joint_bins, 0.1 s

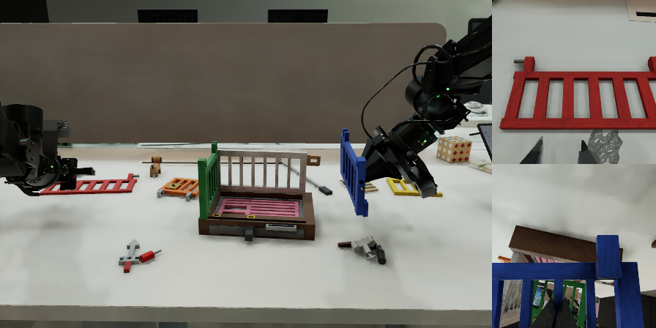R joints 1 118 94 -52 -43 91, 441 -178 88, 13 69 -72, -98 -1 -19, 6. L joints 9 117 65 24 5 3, 548 381 46, 86 6 -50, 6 -100 -1, 25. Camera -228 17 343, 95 0 -32, 0 -100 0

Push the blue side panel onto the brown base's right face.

129 130 126 131 124 138 0 128 128 128 128 128 128 73
